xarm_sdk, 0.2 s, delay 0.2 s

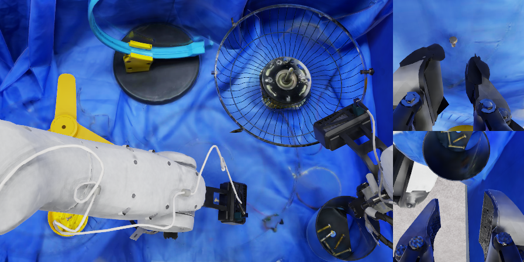R 291 -249 254, 0 0 -100, 43 -90 1, 35. L 306 39 40, 0 -1 -100, -100 9 0, 16. Camera 186 4 1022, 27 -1 -96, -3 -100 0
right.set_servo_cartesian([290.8, -248.8, 254.1, 179.6, -0.1, 25.5])
right.set_gripper_position(245)
left.set_servo_cartesian([305.5, 39.4, 40.0, 179.8, -0.3, -95.0])
left.set_gripper_position(113)

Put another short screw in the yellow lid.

right.set_servo_cartesian([290.9, -248.9, 254.0, 179.6, -0.2, 25.5])
right.set_gripper_position(247)
left.set_servo_cartesian([305.8, 38.8, 35.2, 179.9, -0.2, -95.0])
left.set_gripper_position(115)
